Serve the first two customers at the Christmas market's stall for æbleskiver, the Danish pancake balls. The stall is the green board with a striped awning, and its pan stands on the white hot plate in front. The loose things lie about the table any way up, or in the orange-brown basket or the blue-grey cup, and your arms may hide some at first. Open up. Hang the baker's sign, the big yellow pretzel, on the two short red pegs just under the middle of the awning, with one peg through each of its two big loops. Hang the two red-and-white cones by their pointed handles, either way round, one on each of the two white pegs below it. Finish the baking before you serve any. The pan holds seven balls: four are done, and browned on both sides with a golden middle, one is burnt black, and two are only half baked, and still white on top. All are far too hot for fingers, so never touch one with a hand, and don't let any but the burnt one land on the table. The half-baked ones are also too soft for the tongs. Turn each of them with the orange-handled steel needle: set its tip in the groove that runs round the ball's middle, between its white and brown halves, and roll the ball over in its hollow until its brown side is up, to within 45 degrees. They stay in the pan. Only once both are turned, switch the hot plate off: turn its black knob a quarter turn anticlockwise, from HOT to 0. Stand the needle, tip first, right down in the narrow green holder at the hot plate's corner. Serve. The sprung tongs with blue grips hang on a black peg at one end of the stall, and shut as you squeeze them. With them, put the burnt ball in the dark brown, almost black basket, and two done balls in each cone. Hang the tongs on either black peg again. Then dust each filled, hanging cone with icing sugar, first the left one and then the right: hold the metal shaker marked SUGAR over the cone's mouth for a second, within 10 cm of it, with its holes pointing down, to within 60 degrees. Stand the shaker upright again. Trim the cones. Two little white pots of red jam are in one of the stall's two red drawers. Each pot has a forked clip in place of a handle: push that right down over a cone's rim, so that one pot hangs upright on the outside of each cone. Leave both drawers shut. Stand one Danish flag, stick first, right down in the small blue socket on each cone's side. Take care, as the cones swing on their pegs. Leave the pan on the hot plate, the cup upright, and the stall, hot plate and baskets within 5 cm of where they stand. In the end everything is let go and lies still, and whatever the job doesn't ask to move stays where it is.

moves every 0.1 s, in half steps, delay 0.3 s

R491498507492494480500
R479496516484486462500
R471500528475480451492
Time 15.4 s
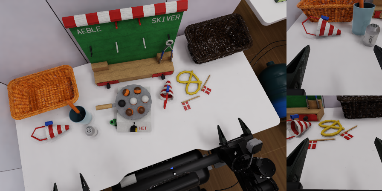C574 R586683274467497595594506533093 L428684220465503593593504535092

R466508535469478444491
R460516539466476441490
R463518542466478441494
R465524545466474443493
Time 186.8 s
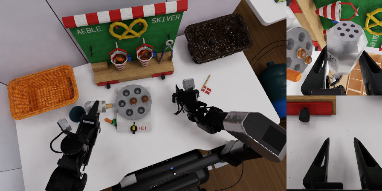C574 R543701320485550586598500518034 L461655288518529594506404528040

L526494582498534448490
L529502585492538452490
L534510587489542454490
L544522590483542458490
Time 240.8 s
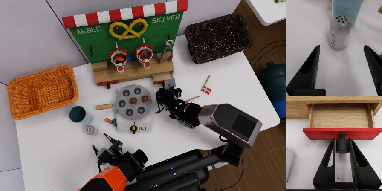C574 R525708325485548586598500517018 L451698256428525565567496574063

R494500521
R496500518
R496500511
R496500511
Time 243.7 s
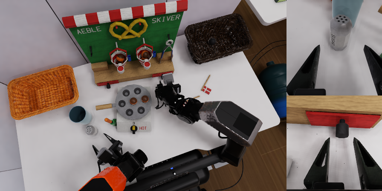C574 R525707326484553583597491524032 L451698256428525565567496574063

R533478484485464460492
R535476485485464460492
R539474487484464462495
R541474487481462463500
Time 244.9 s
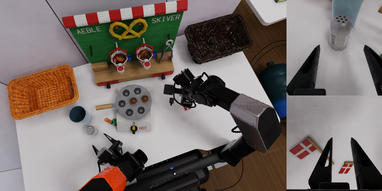C574 R547699312491594533509468594025 L451698256428525565567496574063

R527500484472466488500
R519502490480476491500
R508502495489488496500
hold
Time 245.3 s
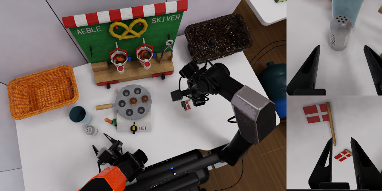C574 R555697307498600508474492596025 L451698256428525565567496574063

hold
hold
hold
hold
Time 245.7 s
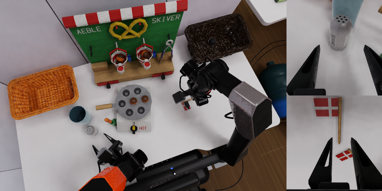C574 R557698305500600500466500594025 L451698256428525565567496574063

R499524502
R498542499
R502548494496500499500
R501528496
R501524498
R498524499
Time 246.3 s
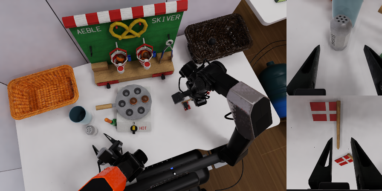C574 R557702306500600501466499594025 L451698256428525565567496574063

R499526496
R499522496
R501514498
R501514498
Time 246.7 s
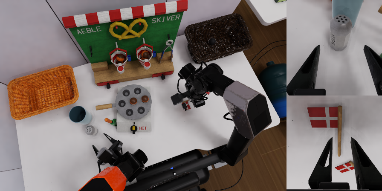C574 R557707306500600500466500594025 L451698256428525565567496574063

R498516499
R501518498
R501516498
R501510498
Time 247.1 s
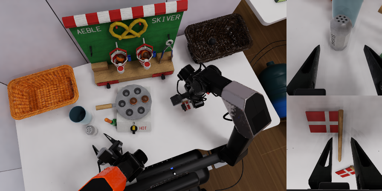C574 R557710306500600500466500594025 L451698256428525565567496574063

R501506498
R501504498498500499475
R501504498498500499475
R499504502500500500489
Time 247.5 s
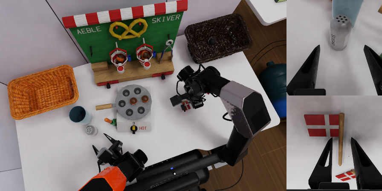C574 R557712305500600500466500594025 L451698256428525565567496574063

R497504501
R497504501
R499504502
R499504502
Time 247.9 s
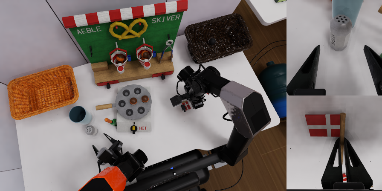C574 R557712305500600500466500594005 L451698256428525565567496574063

R497504501
R499504502
R499504502
R499504502
R499504502
R499504502
R499504502
R499504502
R499486502
R499466502
R486436503504506506496
R472416507509512512496
R441420517519526528496
R414434520528536540496
R406442519530536547496
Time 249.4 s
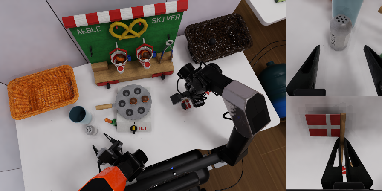C574 R556705306499600500469500595005 L451698256428525565567496574063

R405442516528532553496
R407442517525530554496
R407442515523528555496
R407440517519526558496
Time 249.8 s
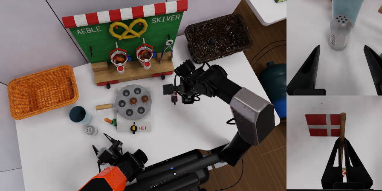C574 R539694311474594520497479598005 L451698256428525565567496574063

R408440520517524557496
R408436524515522559496
R408436524512520562496
R413434528507518562496
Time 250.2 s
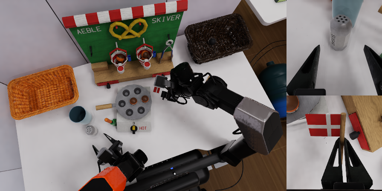C574 R519683316447574542529470591005 L451698256428525565567496574063

R414434531503516561496
R416434533502512560496
R417436534499510561496
R435450527497506548496
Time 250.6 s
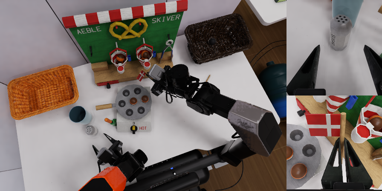C574 R503670321429544555552480583005 L451698256428525565567496574063

R451468518496502535496
R471488509498502518496
R487500502
R495504496
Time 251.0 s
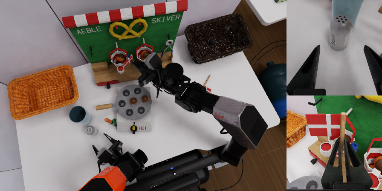C574 R488654328421510561561506579005 L451698256428525565567496574063

R499498496
R499496496
R499496496
R499498496
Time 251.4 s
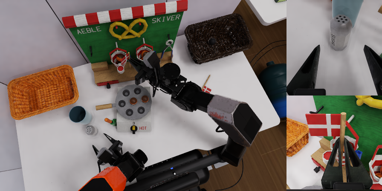C574 R485654329421506561562509578005 L451698256428525565567496574063

R499498496
R499498497
R499496497
R499496497
R499496496
R499496496
R499498496
R499498496
R499496497
R499496497
R499496496
R499496496
R499496496
R499496497
R499498497
R499498497
R499498497
R499498497
R497504525503504499496
R496510552507510498496
R495516562509512499496
R493522561508512501496
R492518546506508500496
R493516536504506499496
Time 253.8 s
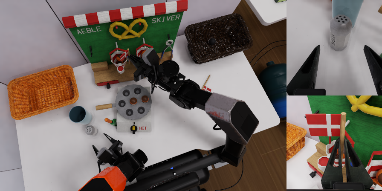C574 R485653334423504564564507576005 L451698256428525565567496574063

R497512525
R498510516
R499514508
R499518502
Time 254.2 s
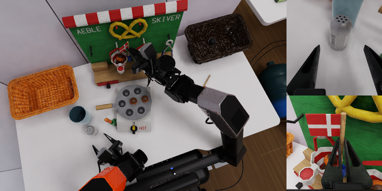C574 R484655342427500568568505573005 L451698256428525565567496574063

R500522500
R500522500
R497520501496500499496
R497518501492500499496
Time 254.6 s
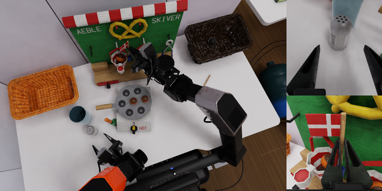C574 R484657344428499569569504572005 L451698256428525565567496574063

R499518502492500499496
R499516502492500497496
R499514502494500498496
R499514502494500500496
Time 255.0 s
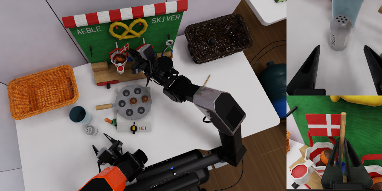C574 R483661344428502569569506572005 L451698256428525565567496574063

R501516503492500499496
R501516503494500498496
R501508503
hold
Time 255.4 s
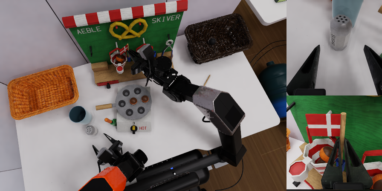C574 R483663344428505569569508572005 L451698256428525565567496574063

hold
hold
R500502500498500499514
R500500500498500499509
R500500500500500500505
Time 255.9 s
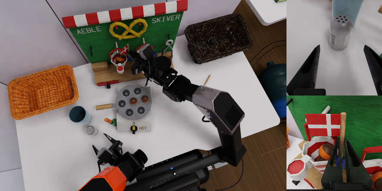C574 R483665344428507569569509572005 L451698256428525565567496574063

hold
hold
hold
R510498489
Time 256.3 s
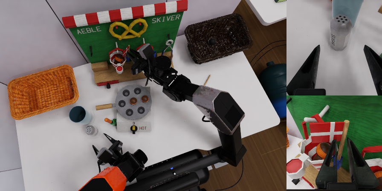C574 R483665345428507569569509571014 L451698256428525565567496574063

R523498478
R543494458501498498500
R557490442500498494500
R567478427507492470500
R572464418512486449500
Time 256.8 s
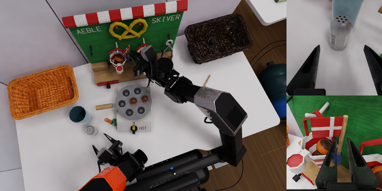C574 R486666342428507569569509572014 L451698256428525565567496574063

R576452421515480446500
R580456433517478447500
R582476451515476446500
R583490460511474447500
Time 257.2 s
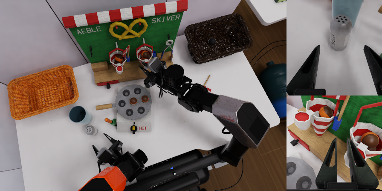C574 R498668329428527564563488577014 L451698256428525565567496574063

R586504474509474446500
R586512480507470447500
R586522491504468448511
R586526497502466448511
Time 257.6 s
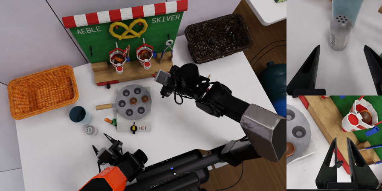C574 R514668319433551553535459584014 L451698256428525565567496574063

R589534507498464448506
R591542514492462450500
R596558524488460451500
R597564531485458452500
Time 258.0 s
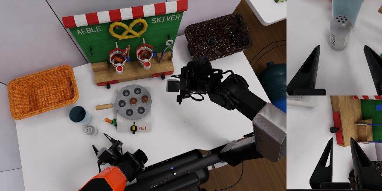C574 R531673317445574540494449586024 L451698256428525565567496574063

R602572535483458453500
R606578536483456453500
R607582533482456455500
R607582526482456455500
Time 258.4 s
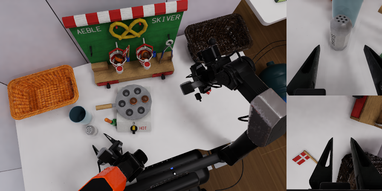C574 R548680320462589523456460581024 L451698256428525565567496574063

R586564516483466464500
R561546507486476474500
R531524503492488486500
R508510501
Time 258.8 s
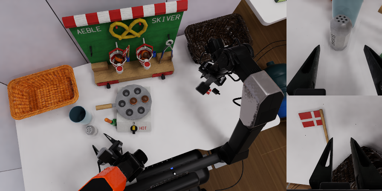C574 R572696327491599505420490560024 L451698256428525565567496574063

hold
hold
hold
R499518497499500497500
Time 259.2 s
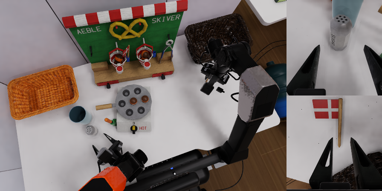C574 R578700327499600500416499554024 L451698256428525565567496574063

R499532497
R499538496497502497500
R497526497
R497522497
R498522499
R501520498
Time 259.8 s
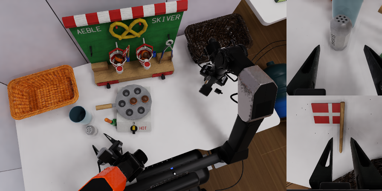C574 R578705327501600499416501554024 L451698256428525565567496574063

R501514498
R500514500
R500516500
R500518500
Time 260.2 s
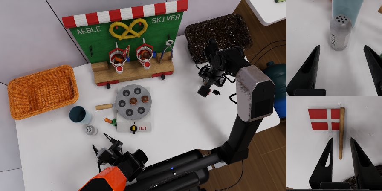C574 R578708327501600499416501554024 L451698256428525565567496574063

R501514498
R501508498
hold
R500502500498502499476
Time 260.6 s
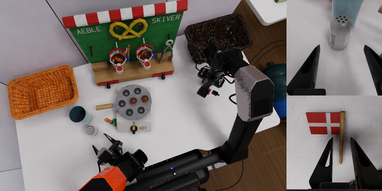C574 R578711327501600499416501554024 L451698256428525565567496574063

R500502500498502499476
R500502500498500499490
hold
hold
